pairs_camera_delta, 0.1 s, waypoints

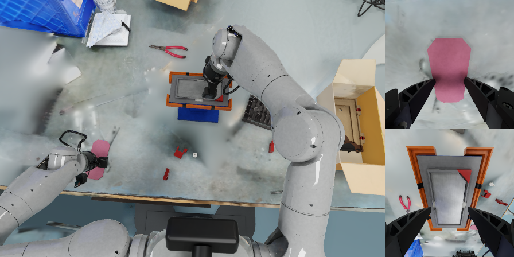R 36 -155 925, -27 27 92, -7 95 -30, 77. L -382 121 1038, 3 5 100, -99 -12 4, 70. Camera 1038, 0 -31 -95

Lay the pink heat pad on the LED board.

R: position x=+0 y=+0 z=+0 grip=-1 | L: position x=+0 y=+2 z=+0 rotation rx=-0.2 ry=+0.0 rz=+0.2 grip=-40
